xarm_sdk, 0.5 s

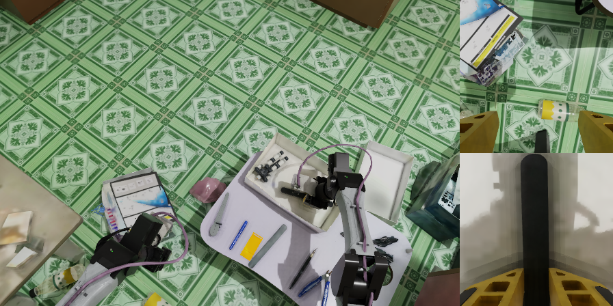R 526 -216 276, 9 34 -94, 99 -14 5, 18. L 264 223 374, 26 -4 -96, -31 -95 -5, 59. Camera 159 -15 1321, 42 7 -91, 17 -99 0
right.set_servo_cartesian([526.3, -215.5, 276.4, 177.1, -20.6, 82.8])
right.set_gripper_position(160)
left.set_servo_cartesian([263.6, 222.8, 374.0, -177.2, -15.2, -18.9])
left.set_gripper_position(535)

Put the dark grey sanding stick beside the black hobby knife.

right.set_servo_cartesian([522.5, -215.0, 354.5, 171.5, -21.8, 82.6])
right.set_gripper_position(137)
left.set_servo_cartesian([251.2, 278.3, 406.4, -179.2, -19.7, -20.2])
left.set_gripper_position(545)
